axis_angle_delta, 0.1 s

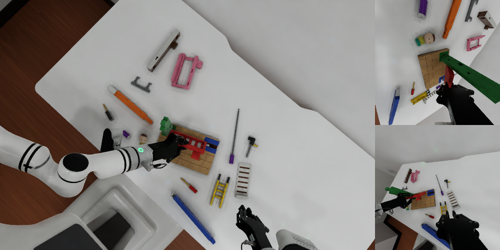R 320 -229 151, 29 43 -85, 30 -89 -35, 17. L 338 17 98, 61 -36 -71, 79 34 50, 14. Camera 319 -14 843, 9 9 -99, 68 -73 0

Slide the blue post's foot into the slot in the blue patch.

right position: -2.0 0.1 -1.3; rotation: -0.02 -0.27 0.96 8.3; gripper: 1.7
left position: 0.0 0.0 0.0; rotation: 0.99 -0.10 -0.07 0.1; gripper: 0.0
